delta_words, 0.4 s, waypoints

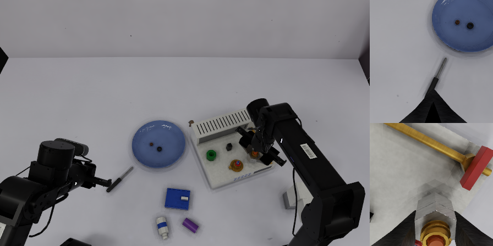R 220 791 354, -1 100 1, 71 1 -70, 34. L -247 657 260, 16 82 56, 96 0 -28, 2. Camera 877, 0 85 52, 100 1 0

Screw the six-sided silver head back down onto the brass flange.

R left 14 up 50 near 7 ccw 44 tipright 1 close 12 L right 0 tipaway 0 close 1
